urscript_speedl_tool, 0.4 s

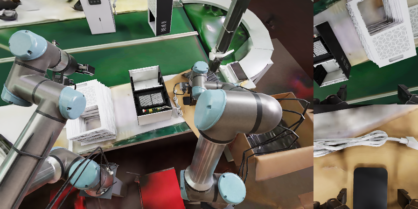R 233 980 608, 0 100 0, -6 0 100, 87. L -312 588 496, 5 89 46, -99 0 10, 88. Camera 1000, 1 87 50, 100 -1 0

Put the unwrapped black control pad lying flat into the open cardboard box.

speedl(in_tool([0.000, 0.000, -0.002, 0.00, 0.00, 0.00]), a=5) # right
rq_move(1) # right
speedl(in_tool([0.000, 0.000, 0.000, 0.00, 0.00, 0.00]), a=5) # left
rq_move(0) # left
